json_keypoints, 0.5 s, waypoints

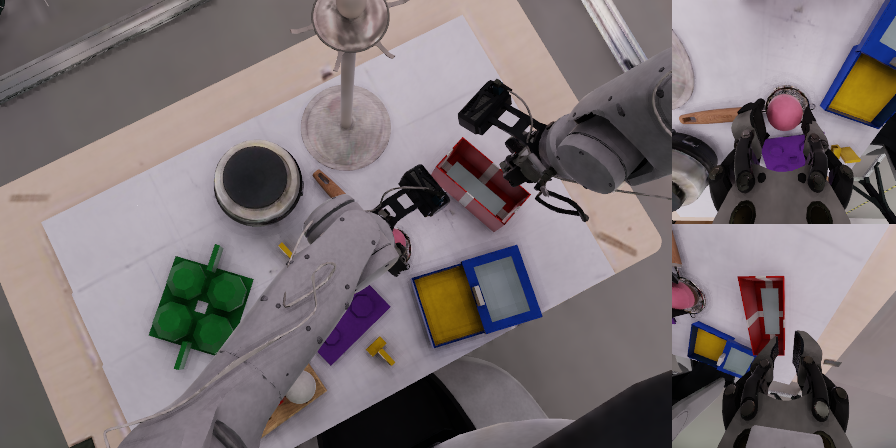R 340 -327 110, 24 9 -97, 34 -94 0, 20. L 323 -120 40, 1 -30 -95, -98 -18 5, 47. Camera 230 20 1024, 16 -8 -98, -46 -89 0
{"right": {"points": [311.2, -338.0, 225.9, 333.6, -308.5, 110.1, 347.3, -345.9, 110.0]}, "left": {"points": [321.6, -83.9, 154.4, 289.6, -126.2, 41.6, 355.7, -114.4, 38.5]}}

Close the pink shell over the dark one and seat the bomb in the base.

{"right": {"points": [311.2, -338.0, 225.9, 333.6, -308.5, 110.0, 347.2, -345.7, 110.0]}, "left": {"points": [321.8, -84.7, 197.1, 292.2, -126.3, 84.2, 353.0, -115.4, 81.2]}}
